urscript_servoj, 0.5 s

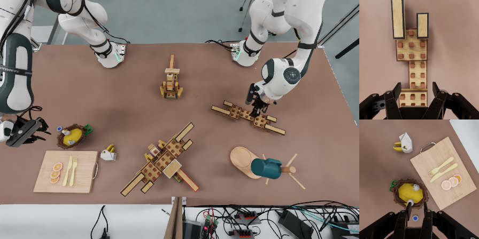R joints 26 26 -44 -100 24 122 -86, 654 -658 234, 7 2 -100, 86 -50 6, 32. L joints -51 8 42 -144 -10 150 112, 462 468 92, 0 -1 -100, -93 38 0, 73. Camera 827 28 939, -34 -2 -94, 0 100 -2
servoj([0.4461, 0.4570, -0.7626, -1.7379, 0.4111, 2.1223, -1.5036]) # right
rq_move(164) # right
servoj([-0.8986, 0.1396, 0.7349, -2.5179, -0.1790, 2.6259, 1.9478]) # left
rq_move(47) # left

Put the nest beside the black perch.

servoj([0.3008, 0.6441, -0.6703, -1.5863, 0.4568, 2.0970, -1.6124]) # right
rq_move(165) # right
servoj([-0.8986, 0.1396, 0.7351, -2.5179, -0.1781, 2.6259, 1.9453]) # left
rq_move(46) # left
